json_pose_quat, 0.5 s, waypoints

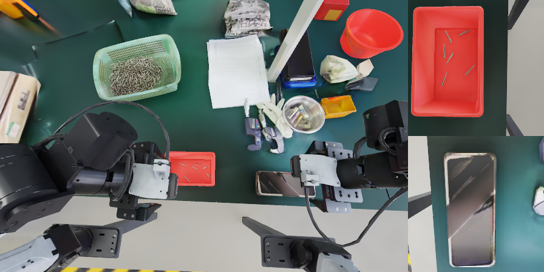R 191 -286 157, 0 26 -97, 100 -1 0, 98. L 166 68 190, 4 -46 -89, -100 -1 -4, 98. Camera 137 -41 609, 31 3 -95, 4 -100 -1
{"right": {"position": [0.191, -0.286, 0.157], "rotation": [0.094, -0.704, -0.698, -0.093], "gripper": 0.098}, "left": {"position": [0.166, 0.068, 0.190], "rotation": [0.155, 0.686, -0.688, 0.181], "gripper": 0.098}}

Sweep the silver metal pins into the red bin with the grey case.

{"right": {"position": [0.190, -0.286, 0.158], "rotation": [0.101, -0.703, -0.698, -0.088]}, "left": {"position": [0.167, 0.068, 0.203], "rotation": [0.160, 0.682, -0.687, 0.195]}}
